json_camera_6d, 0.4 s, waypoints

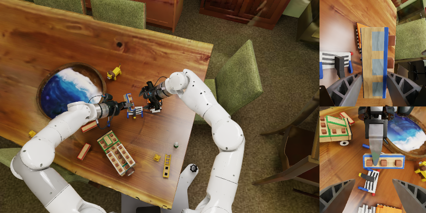R -93 -26 1175, -65 28 70, -30 -95 11, 58. L -165 1 1221, 68 -13 72, 68 -27 -69, 31. Camera 1285, -1 -41 -91
{"right": {"position": [-0.093, -0.026, 1.175], "rotation": [-0.697, 0.142, -0.703, -0.299, -0.948, 0.105], "gripper": 0.058}, "left": {"position": [-0.165, 0.001, 1.221], "rotation": [-0.281, -0.955, 0.098, 0.676, -0.270, -0.686], "gripper": 0.031}}

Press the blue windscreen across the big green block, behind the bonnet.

{"right": {"position": [-0.100, -0.027, 1.179], "rotation": [-0.690, 0.140, -0.710, -0.295, -0.950, 0.099], "gripper": 0.058}, "left": {"position": [-0.156, -0.007, 1.221], "rotation": [-0.298, -0.950, 0.097, 0.660, -0.278, -0.698], "gripper": 0.019}}
